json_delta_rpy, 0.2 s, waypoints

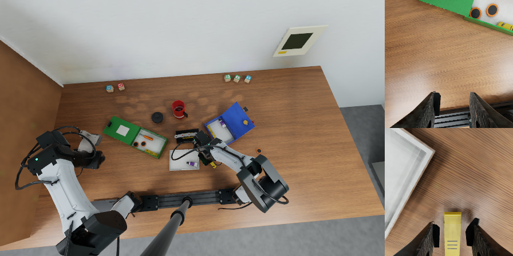R 200 -117 20, 2 1 -100, 51 -86 0, 38. L 200 362 214, 20 -3 -98, -20 -98 -1, 36. Camera 55 -27 896, 34 -2 -94, -8 -100 -1

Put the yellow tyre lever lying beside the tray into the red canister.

{"right": {"position": {"x": -3.0, "y": -2.4, "z": -6.1}, "rotation": {"roll": -0.9, "pitch": 1.4, "yaw": 0.9}, "grip": 0.36}, "left": {"position": {"x": 0.1, "y": -0.1, "z": 0.0}, "rotation": {"roll": 0.1, "pitch": -0.1, "yaw": 0.0}, "grip": 0.35}}
